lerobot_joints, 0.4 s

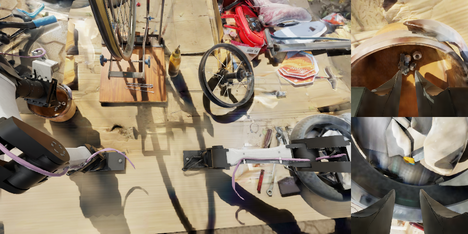R joints -90 138 141 -78 -5 -14, 7 -721 96, 8 -27 -96, -97 -26 -1, 35. L joints 38 85 63 -58 15 52, 224 383 75, 31 -10 -95, -27 -96 1, 19. Camera -6 0 712, 26 -13 -96, -3 -99 12
{"right_j1.pos": -89.8, "right_j2.pos": 137.8, "right_j3.pos": 141.4, "right_j4.pos": -77.6, "right_j5.pos": -4.6, "right_j6.pos": -14.1, "right_grip.pos": 41, "left_j1.pos": 38.0, "left_j2.pos": 84.7, "left_j3.pos": 63.3, "left_j4.pos": -57.5, "left_j5.pos": 15.4, "left_j6.pos": 52.2, "left_grip.pos": 22}

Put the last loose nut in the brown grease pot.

{"right_j1.pos": -89.8, "right_j2.pos": 137.8, "right_j3.pos": 141.4, "right_j4.pos": -77.6, "right_j5.pos": -4.6, "right_j6.pos": -14.1, "right_grip.pos": 39, "left_j1.pos": 38.2, "left_j2.pos": 84.2, "left_j3.pos": 65.9, "left_j4.pos": -59.3, "left_j5.pos": 15.6, "left_j6.pos": 52.2, "left_grip.pos": 20}
